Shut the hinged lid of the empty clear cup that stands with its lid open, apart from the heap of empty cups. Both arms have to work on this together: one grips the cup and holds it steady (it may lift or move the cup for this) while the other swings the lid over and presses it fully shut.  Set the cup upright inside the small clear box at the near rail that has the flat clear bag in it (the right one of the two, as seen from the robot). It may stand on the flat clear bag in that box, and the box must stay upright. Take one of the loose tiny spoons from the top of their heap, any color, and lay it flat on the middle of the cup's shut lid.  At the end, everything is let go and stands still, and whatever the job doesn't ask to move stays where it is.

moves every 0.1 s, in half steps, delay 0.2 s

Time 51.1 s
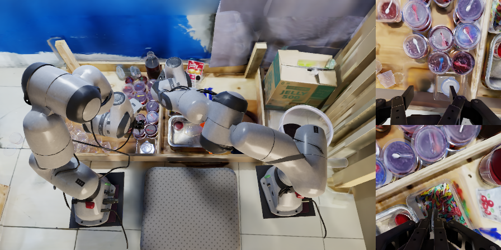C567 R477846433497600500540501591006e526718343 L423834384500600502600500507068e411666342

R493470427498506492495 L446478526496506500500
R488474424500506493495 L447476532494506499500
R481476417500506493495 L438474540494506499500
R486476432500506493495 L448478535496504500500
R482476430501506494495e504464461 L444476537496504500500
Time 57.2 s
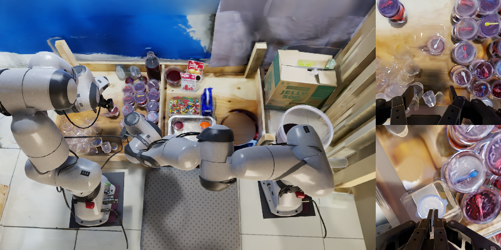C567 R441859373503600503542496591006e521726316 L388825406501600500600499505068e395664343

R480514495492502507495
R478508494492502507495
R477506496492502507495
R478506494492502507495
R481506494493502505495
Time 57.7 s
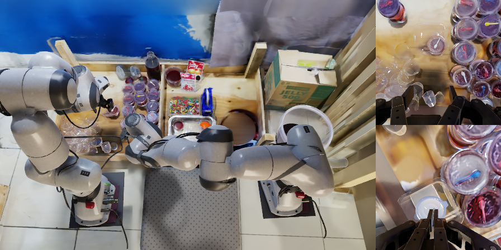C567 R441860373503600503542496591006e521727317 L388825406501600500600499505068e395664343

R484506496494502506495
R489504498
R494502499
hold
hold
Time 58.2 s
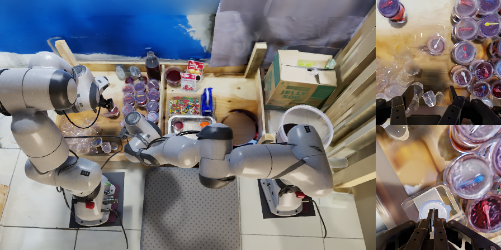C567 R439861372500600499544500590006e520728318 L388825406501600500600499505068e395664343

hold
hold
hold
hold
R504500500
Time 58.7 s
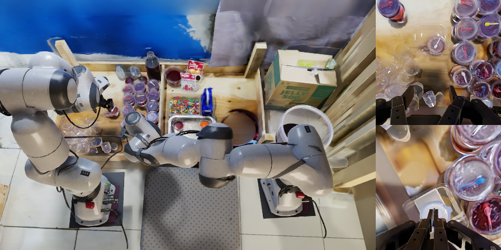C567 R438861372500600499543501590006e520728319 L388825406501600500600499505068e395664343

R504500500
R504500500
R504500500
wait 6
R501496498501500498525
R501496498501500498525
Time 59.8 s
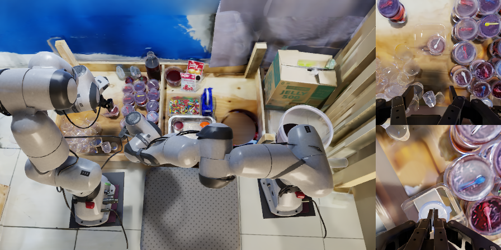C567 R439861372500600500543500590006e520728318 L388825406501600500600499505068e395664343

R501494498501500498524
R502494501501500498515
R502472501501500498506
R502452504
R503418502
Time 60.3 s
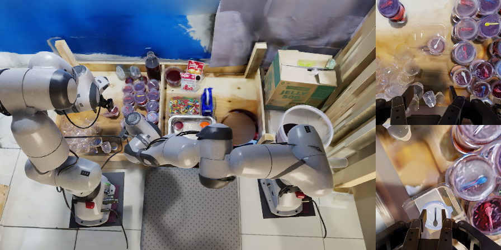C567 R438861372500600500542500591031e521728318 L388825406501600500600499505068e395664343

R506392497
R511368493
R518354489494500494500
R524390491495500493500e526408499
R526432492495500493500e519436506
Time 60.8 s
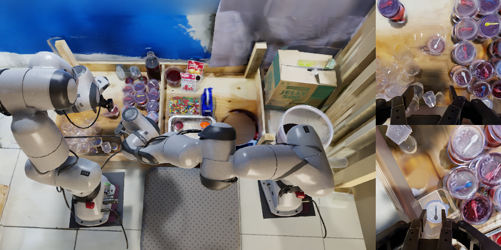C567 R435845373497600502543500590031e522719316 L388825406501600500600499505068e395664343

R529472494497500494500
R526494492497502494500
R520502493498500492500
R513498494499500495500
R506492497
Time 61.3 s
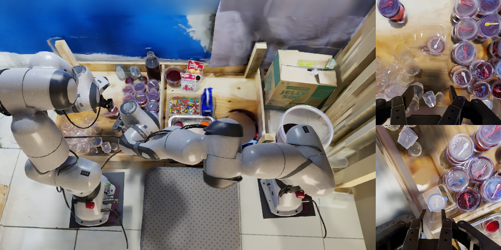C567 R438837373499600500542500591031e524711315 L388825406501600500600499505068e395664343

R503490499
R502490501
R502494501
hold
hold
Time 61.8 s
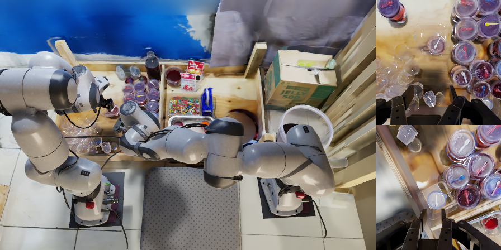C567 R438836372500600500542500591031e525710315 L388825406501600500600499505068e395664343

R498504499
R498504499
hold
hold
hold
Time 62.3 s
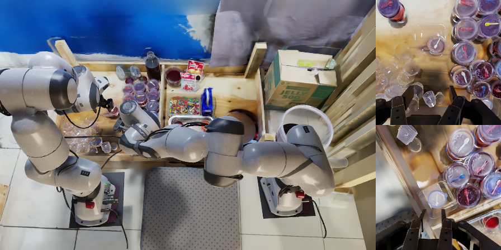C567 R439836372500600499543501590031e525709316 L388825406501600500600499505068e395664343

hold
hold
hold
hold
hold
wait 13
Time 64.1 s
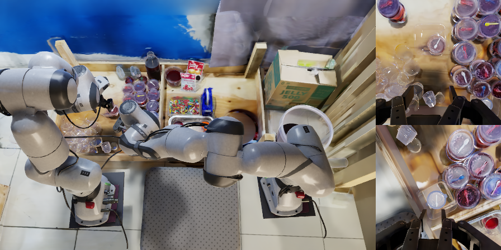C567 R438836372500600499543500590031e525710316 L388825406501600500600499505068e395664343

done
